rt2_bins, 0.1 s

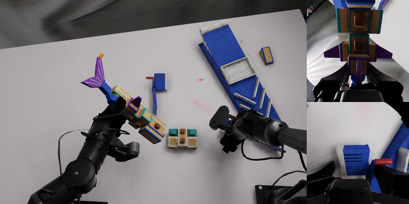R 229 -214 21, 22 -3 -98, 71 -68 18, 80. L 268 134 263, 89 -30 -34, -1 73 -68, 31. Camera -4 -1 843, 42 6 -91, -8 -99 -10

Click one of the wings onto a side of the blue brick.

0 128 129 128 129 128 128 50 128 128 128 128 128 128 255
